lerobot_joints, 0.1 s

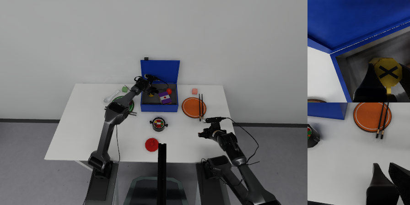R joints 11 37 -23 -4 45 6, 175 -276 150, 56 7 -82, 13 -99 0, 22. L joints -24 136 -115 2 45 -2, 523 45 65, 43 -20 -88, -42 -91 0, 43. Camera -194 15 988, 55 1 -83, 1 -100 -1
{"right_j1.pos": 10.9, "right_j2.pos": 36.9, "right_j3.pos": -22.7, "right_j4.pos": -4.1, "right_j5.pos": 45.2, "right_j6.pos": 6.0, "right_grip.pos": 22, "left_j1.pos": -23.9, "left_j2.pos": 135.6, "left_j3.pos": -114.5, "left_j4.pos": 1.8, "left_j5.pos": 44.6, "left_j6.pos": -2.4, "left_grip.pos": 43}

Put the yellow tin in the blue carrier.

{"right_j1.pos": 10.9, "right_j2.pos": 36.9, "right_j3.pos": -22.7, "right_j4.pos": -4.1, "right_j5.pos": 45.2, "right_j6.pos": 6.0, "right_grip.pos": 22, "left_j1.pos": -23.9, "left_j2.pos": 135.6, "left_j3.pos": -114.5, "left_j4.pos": 1.8, "left_j5.pos": 44.6, "left_j6.pos": -2.4, "left_grip.pos": 31}
